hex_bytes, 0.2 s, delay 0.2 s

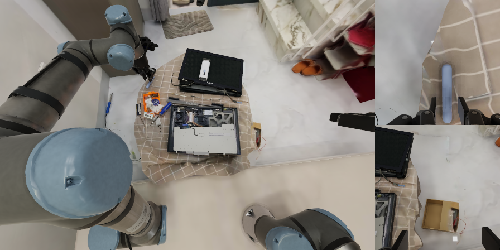R 399 313 122, 3 86 50, 100 -1 -4, 87. L -233 587 465, 0 100 0, 93 0 -36, 30. Camera 628, -3 95 32, 100 3 0

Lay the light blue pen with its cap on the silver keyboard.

8008008008008008000008007FD84F800800800A8D
